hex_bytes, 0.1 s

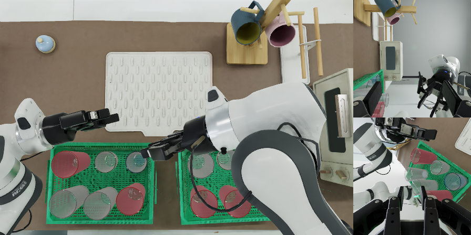R -53 540 -17, -81 54 -23, 46 82 34, 31. L -146 577 69, 97 0 25, 0 -100 0, 88. Camera 879, 2 99 11, 100 -2 0

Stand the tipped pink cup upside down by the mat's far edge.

7BE7CC85279D7DE7CCA44800800800800800800000
